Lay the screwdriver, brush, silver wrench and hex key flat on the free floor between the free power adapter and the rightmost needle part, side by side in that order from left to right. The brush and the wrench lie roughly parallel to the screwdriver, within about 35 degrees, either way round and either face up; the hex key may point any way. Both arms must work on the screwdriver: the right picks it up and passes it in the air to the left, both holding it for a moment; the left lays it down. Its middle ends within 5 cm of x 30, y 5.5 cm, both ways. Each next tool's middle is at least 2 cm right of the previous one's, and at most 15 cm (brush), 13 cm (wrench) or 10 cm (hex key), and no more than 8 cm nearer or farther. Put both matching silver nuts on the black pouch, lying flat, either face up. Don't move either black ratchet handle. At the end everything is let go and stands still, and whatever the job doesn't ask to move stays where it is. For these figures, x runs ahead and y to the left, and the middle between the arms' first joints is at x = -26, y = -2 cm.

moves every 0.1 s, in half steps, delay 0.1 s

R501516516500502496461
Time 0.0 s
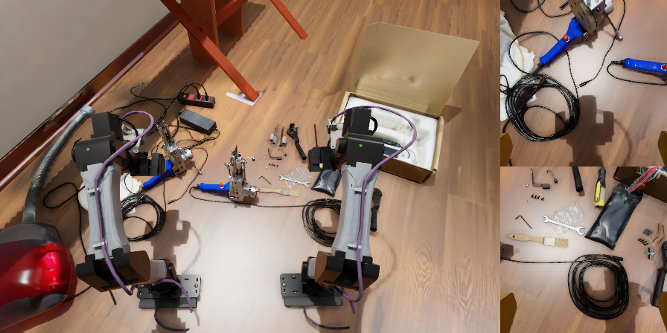C556 R558665365501587549600498502093 L421668365500589545600500499093

R500530532503502490461
R501550552503502488479
R502556566505504486500
R507556577509506485500
R506538560511506489500
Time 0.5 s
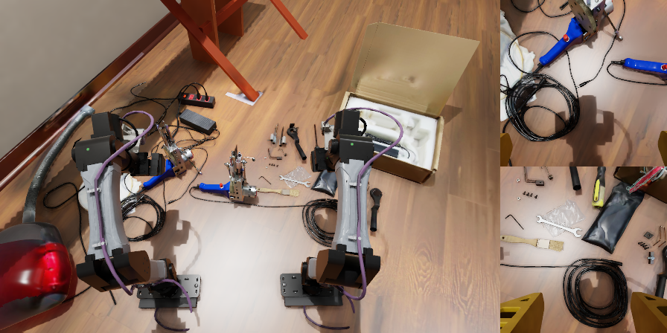C556 R558673371505588547600493503055 L421668365500589545600500499093

R506536562511508487500
R506538566513508487500
R503554576511506485500
R504544558507506490500
R506540560509506489500
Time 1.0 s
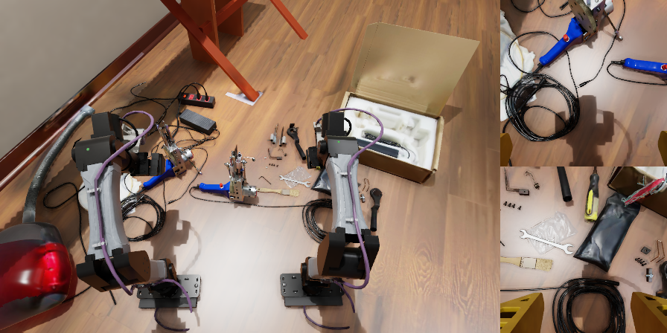C556 R558684381512587548599485501055 L421668365500589545600500499093

R506538564513508489500
R504554572511506487500
R503544556507506490500
R504544558509506489500
R504542560511506487500
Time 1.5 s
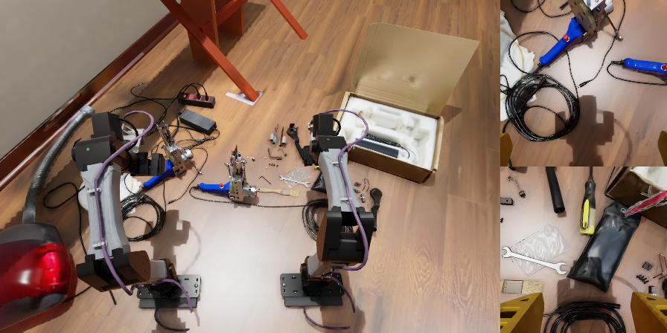C556 R559694391518585549598479499055 L421668365500589545600500499093

R504558568511506487500
R503546552507506488500
R505546552509506489500
R507544557511506489500
R506560564511506487500
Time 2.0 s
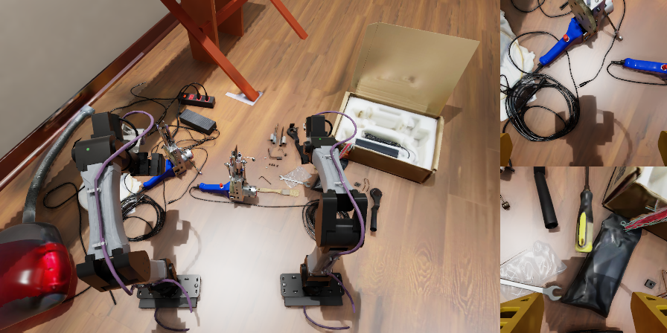C556 R560703400525582551596473497055 L421668365500589545600500499093

R503552548507506490500
R505552546507504488500
R507546545509504489500
R509552547509504489500
R508556535507504490500
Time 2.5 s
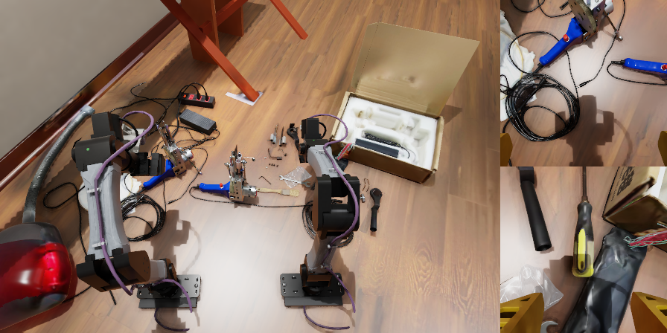C556 R562714409530580552594468494055 L421668365500589545600500499093

R506546526507502490500
R507534522506502492500
R507528520504500492500
R505524516504500494500
R507524510502500494500
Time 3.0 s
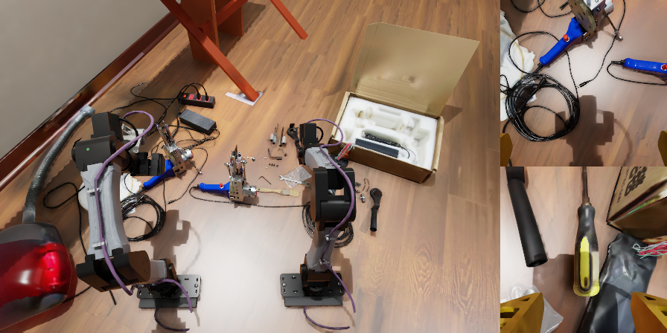C556 R563722413533578553594466492055 L421668365500589545600500499093

R508526506500500494500
R510528505500500494500
R512530503498500494500
R512526501498500494500
R508520500
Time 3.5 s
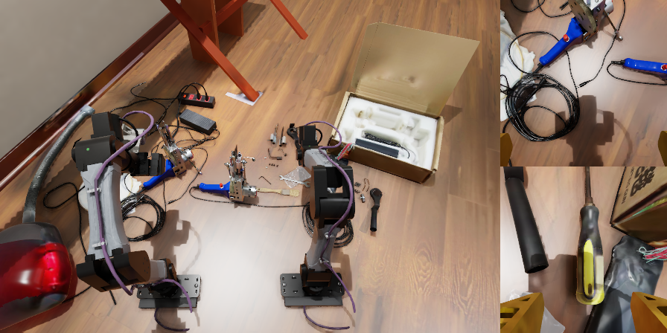C556 R563725414533577554593465492055 L421668365500589545600500499093

R508514500
R506512500
R508512498
R508514498
R506512498
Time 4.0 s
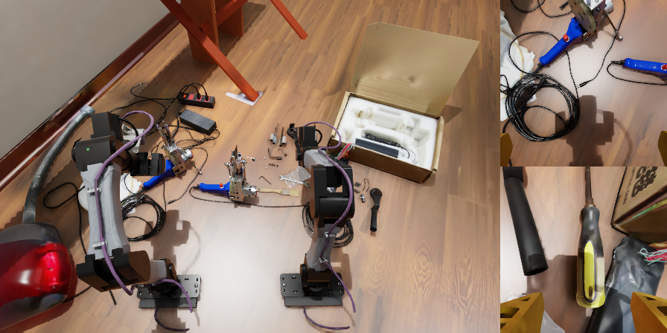C556 R563725414534577555593465492055 L421668365500589545600500499093

R504508498
R504502500
hold
hold
hold
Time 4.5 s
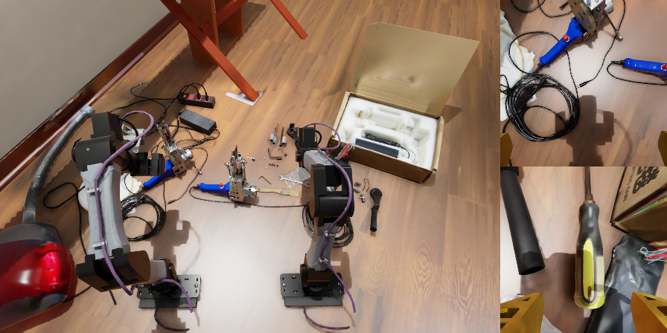C556 R564727414535576554592463493055 L421668365500589545600500499093

hold
R512518499
R522536497
R526546496
R522546499500496502500
R510532507504494502500
R501520512506494504500
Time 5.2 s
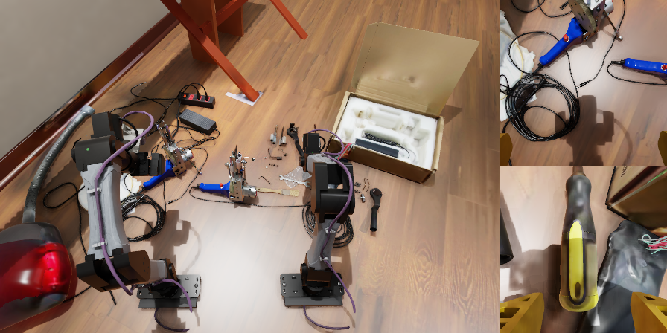C556 R570734412538577551592461491055 L421668365500589545600500499093

R495516512506494504500
R495516510504494506500
R496516508504494506500
R496516506502494506500
R492516504502494506500
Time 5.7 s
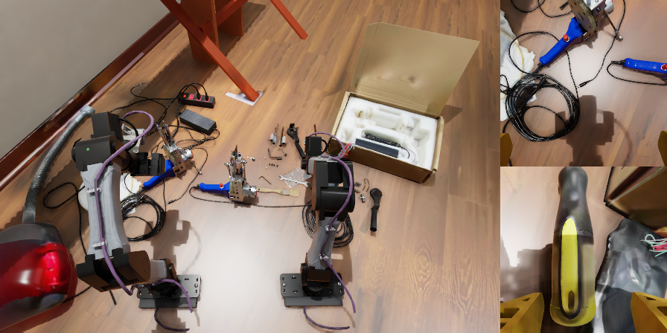C556 R572737413538576553591460491055 L421668365500589545600500499093

R488516501502494506500
R486516497502494506500
R484516497502494506500
R484514499502494506492
R484516495500494506492
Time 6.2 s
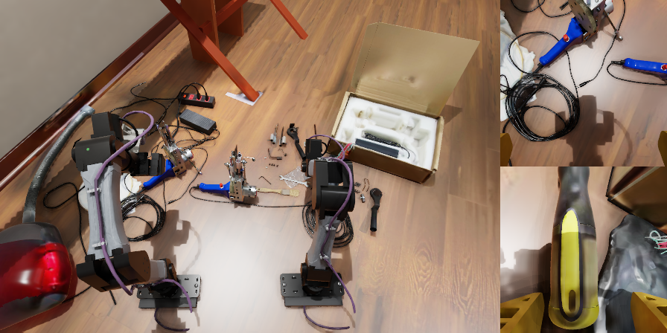C556 R572739412539575554591460491053 L421668365500589545600500499093

R484516493498496506488
R484516493498496506492
R484514495498494508460
R484512497500494508460
R484510497498494508469
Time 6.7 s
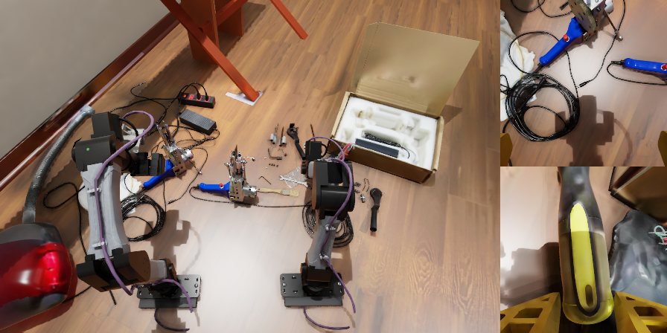C556 R572740411538575554591460491032 L421668365500589545600500499093

R484510497498496506469
R484510497498496506469
R484510497498496506490
R488510497498496506490
R490510495498496506490
R490510495498498506490
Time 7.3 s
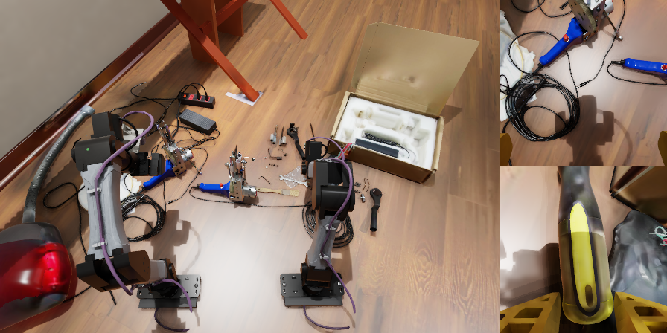C556 R572741412538575555591460491032 L421668365500589545600500499093

R490510495498498504490
R492510494
R494508494
R494508494
R494508494496498504490
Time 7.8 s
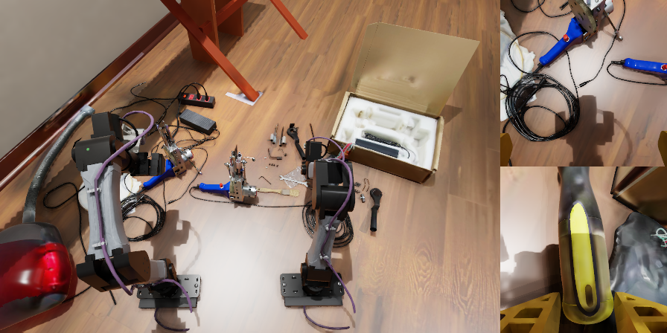C556 R571741412537574555592461491032 L421668365500589545600500499093

R494508494496498504490
R494508494
R496508492
R496508492
R496486492
R496464492
R493434490
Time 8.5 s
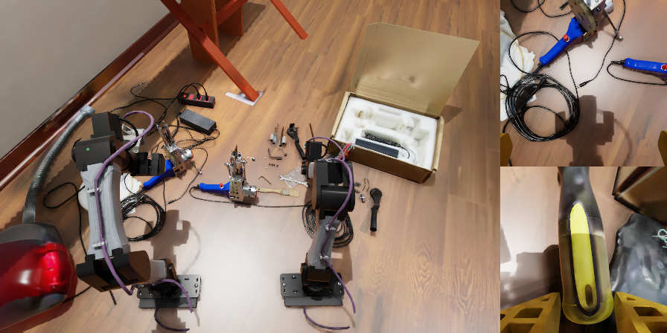C556 R571741412536575556592462491032 L421668365500589545600500499093

R491406487
R498402496
R498382508508506500490
R495364524516510507490
R480350533521512517490 L511502511500498492460
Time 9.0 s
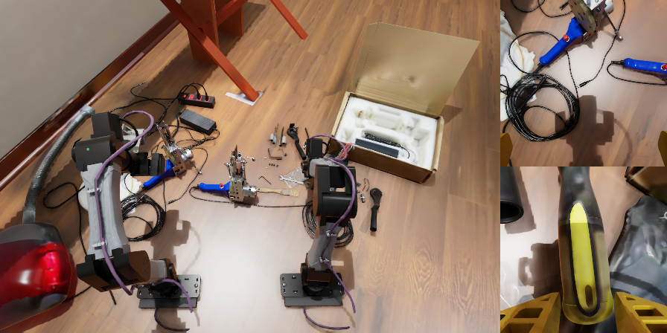C556 R567736406529582549595468498032 L421668365500589545600500499093

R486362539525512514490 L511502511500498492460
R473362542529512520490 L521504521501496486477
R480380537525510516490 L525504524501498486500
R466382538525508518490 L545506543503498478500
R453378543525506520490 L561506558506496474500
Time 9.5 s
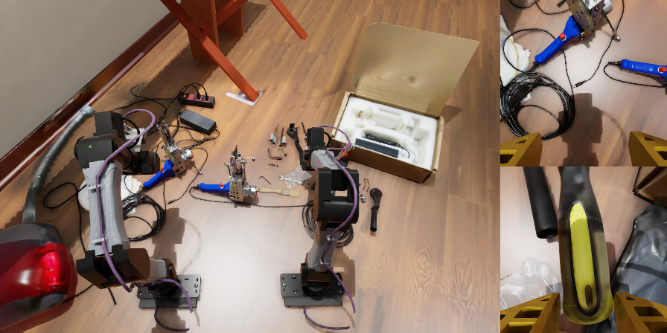C556 R561727407517587547598483495030 L423670366502590543600497502053

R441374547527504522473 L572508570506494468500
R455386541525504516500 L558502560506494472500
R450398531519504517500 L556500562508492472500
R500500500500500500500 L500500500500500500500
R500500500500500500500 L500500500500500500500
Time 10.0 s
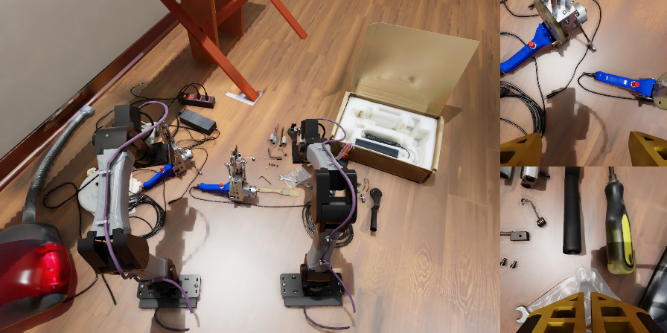C556 R550720410503587549600499497000 L432674376512590542599484506053

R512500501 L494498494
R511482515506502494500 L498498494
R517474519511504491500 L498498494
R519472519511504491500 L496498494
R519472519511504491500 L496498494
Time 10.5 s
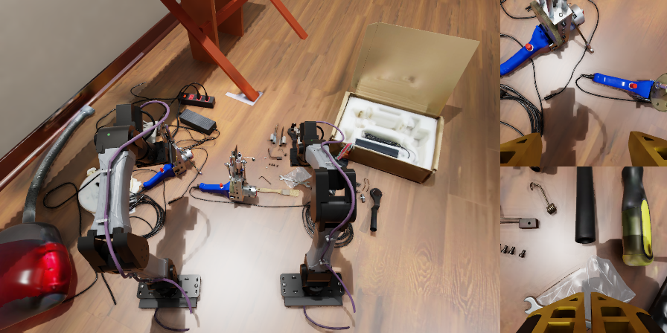C556 R548724408499589545600502499000 L433674376512590542599484505053

R521472519511506491500 L496498494
R534478528508504496540 L498498494
R550482539506502504540 L498498494
R567488552503500514538 L498498494
R567498552499498522513 L498498494
R552504541497494524507 L498498494
R521500523497490518500 L498498496
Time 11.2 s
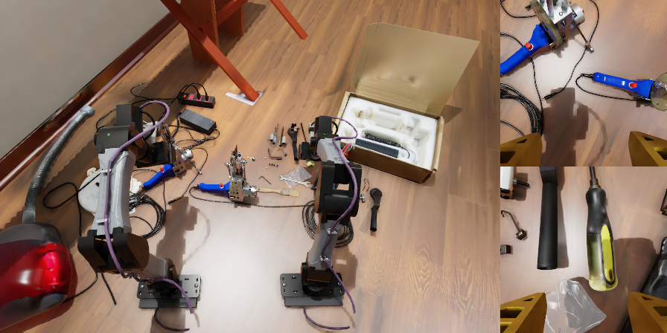C556 R560724415496589546600508494051 L433674376512590542599484505053

R509496517499488516500 L498498496
R511492517499490516500 L500496498
R515492523499492516500
R521494519499494514500
R515494513499494512500
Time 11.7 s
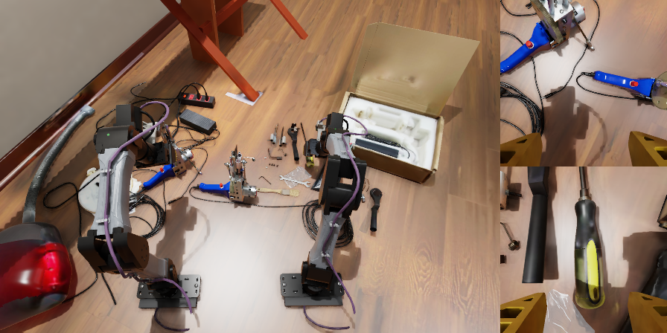C556 R564725419486589544598517496051 L432674375512590541599484505053

R507496510499494510500
R505496512499494510500
R507498512500494508500
R511498513500494508500
R509496509500496508500
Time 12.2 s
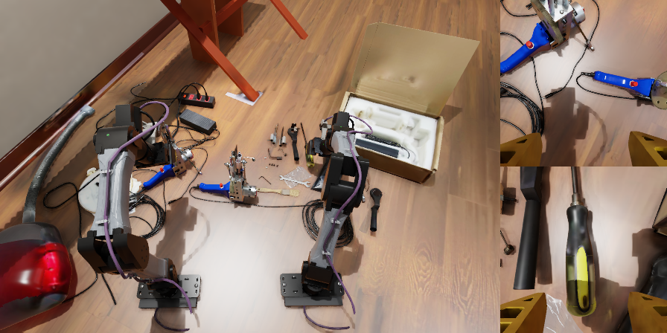C556 R567726421481588543597522497051 L432674375512590542599484505053

R506494508502496506500
R500492506
R498490506
R500492506
R500492506
